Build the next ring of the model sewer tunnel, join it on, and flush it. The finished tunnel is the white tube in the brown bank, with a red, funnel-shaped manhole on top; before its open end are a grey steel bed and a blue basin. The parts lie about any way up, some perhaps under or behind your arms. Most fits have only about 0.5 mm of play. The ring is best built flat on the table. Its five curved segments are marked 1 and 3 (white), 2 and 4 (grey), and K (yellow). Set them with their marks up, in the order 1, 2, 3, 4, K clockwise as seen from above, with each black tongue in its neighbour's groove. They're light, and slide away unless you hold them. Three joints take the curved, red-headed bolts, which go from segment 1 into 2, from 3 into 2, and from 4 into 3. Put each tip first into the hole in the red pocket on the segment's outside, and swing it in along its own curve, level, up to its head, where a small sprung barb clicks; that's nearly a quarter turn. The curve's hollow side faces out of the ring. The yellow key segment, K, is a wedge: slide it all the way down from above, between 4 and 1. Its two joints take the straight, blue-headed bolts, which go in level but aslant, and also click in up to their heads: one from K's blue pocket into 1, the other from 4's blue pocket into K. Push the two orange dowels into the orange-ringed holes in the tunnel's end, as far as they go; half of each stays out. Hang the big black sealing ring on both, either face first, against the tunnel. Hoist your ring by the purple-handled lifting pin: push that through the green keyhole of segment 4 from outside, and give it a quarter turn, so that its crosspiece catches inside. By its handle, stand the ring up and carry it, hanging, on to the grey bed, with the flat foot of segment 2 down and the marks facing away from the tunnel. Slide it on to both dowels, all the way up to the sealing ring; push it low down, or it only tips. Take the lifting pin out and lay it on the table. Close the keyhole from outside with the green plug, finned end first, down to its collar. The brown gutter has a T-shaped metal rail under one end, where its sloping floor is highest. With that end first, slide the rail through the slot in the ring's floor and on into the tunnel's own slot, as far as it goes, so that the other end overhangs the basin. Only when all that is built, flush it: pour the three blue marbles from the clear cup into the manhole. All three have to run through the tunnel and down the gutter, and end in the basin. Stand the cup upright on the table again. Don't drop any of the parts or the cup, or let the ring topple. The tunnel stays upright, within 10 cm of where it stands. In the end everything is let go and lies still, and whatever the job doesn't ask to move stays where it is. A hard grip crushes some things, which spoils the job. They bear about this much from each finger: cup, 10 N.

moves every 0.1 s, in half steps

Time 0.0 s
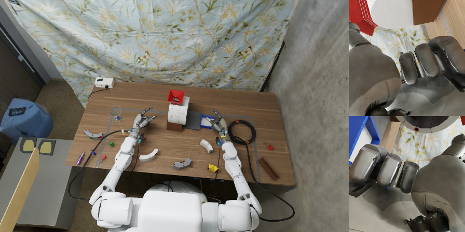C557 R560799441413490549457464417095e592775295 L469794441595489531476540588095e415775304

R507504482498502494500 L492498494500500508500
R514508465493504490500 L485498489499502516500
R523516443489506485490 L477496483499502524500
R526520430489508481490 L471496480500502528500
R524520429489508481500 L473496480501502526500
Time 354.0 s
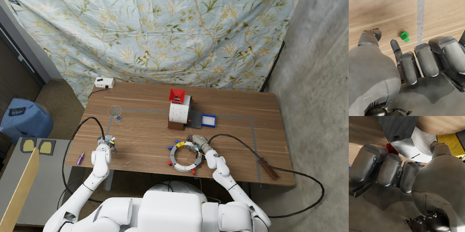C557 R525827403450586508486501401021e598774280 L406810385494599488449507586023e384751270

R515500511500494498490 L431512482502472500500
R517500511500494498490 L433512480502474500500
R517498511502492498490 L431512480504472498500
R517498509502494498490 L433512480504472498500
R517498509500494498490 L433512480502474498500e505504484
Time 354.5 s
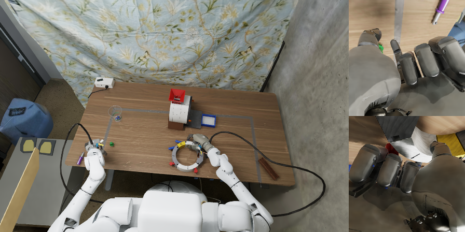C557 R526827404449586505493501400021e601772283 L389812381497600490430505572023e387753264

R515500509500492500490 L429512482504472500500e505504488
R515498509500492500490 L429510484504474500500
R517498509500494498490 L433512482502474498500
R517498509502494498490 L431512480502472498500
R515498509502494498490 L433510484504472500500
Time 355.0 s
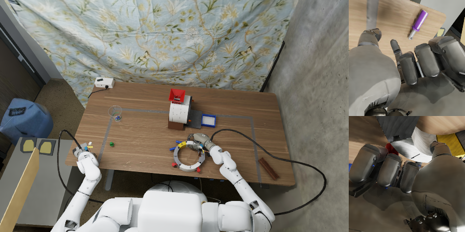C557 R527827404449586501500501400021e602771285 L372815377500600493416504554023e388755262

R513500509 L433508486504474500500
R510498507 L433508486504474500500
R506498504 L435508488504474500500
R506500504 L460504494504484500500
R506500504 L468502496504488498500
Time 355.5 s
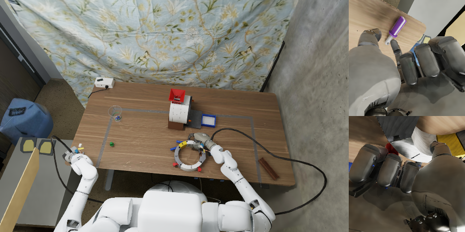C557 R528827405450586501501501400021e603770286 L358817374501600496407502537023e390758263

R504500504 L470504494502488498500
R504500502 L468504494502486500500
L476502497502488500500e514520507
L482504497502492498500e516520505
L490508499502494496500
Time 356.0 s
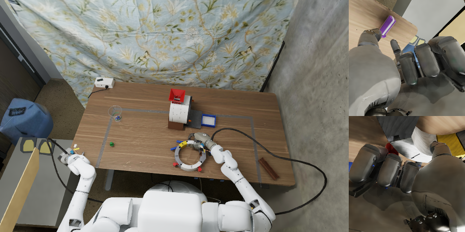C557 R528827405450586501501501400021e603770286 L352818372501600497404502529023e392761264

L486502499502494500500
L486500499502494500500
L486502497502494500500
L488504499500494498500e512516505
L494502500e512514505
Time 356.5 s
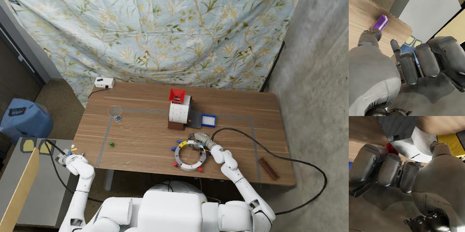C557 R528827405450586501501501400021e603770286 L348818371501600497403502525023e394762264

hold
hold
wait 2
L502512498508498500500
L502526496514498499500
L506542492518498495500
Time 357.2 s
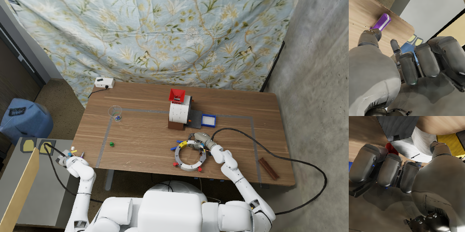C557 R528827405450586501501501400021e603770286 L348820372502600505403501524023e399766262

L503546488520496495500
L499540486518494497500
L501528488508496498500
L502522494
L500518500502500500500
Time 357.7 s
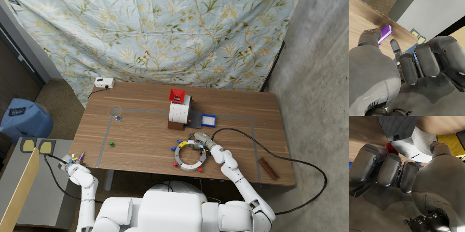C557 R528827405450586501501501400021e603770286 L348828371503599514402500522023e408771257

L502520500
L504518500
L502512500
L504514502
L504516502
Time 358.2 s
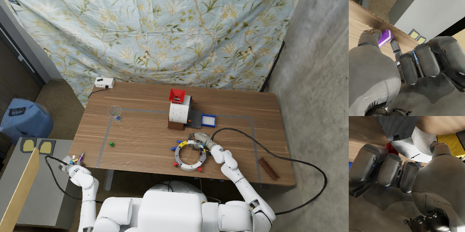C557 R528827405450586501501501400021e603770286 L348831370503599515402500522023e409772257

L506516502
L504510502
L504506502
L504502502
L504502502
L504502502
L504502502
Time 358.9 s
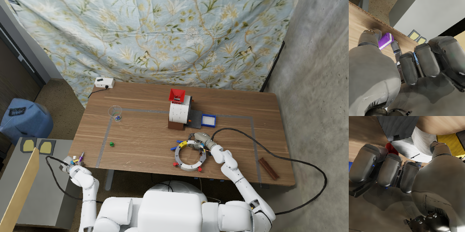C557 R528827405450586501501501400021e603770286 L348832370503599515402500522023e410773258

L504502502
hold
hold
hold
hold
L500500500502500500475
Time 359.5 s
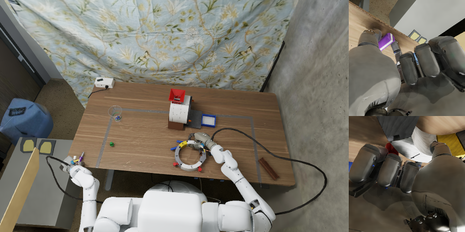C557 R528827405450586501501501400021e603770286 L349832371503599515402500522019e410773258

L500500500502500500475
L500500498500500500488
L498500498500500500488
L498500498500500500488
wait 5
L500488500
L500476500
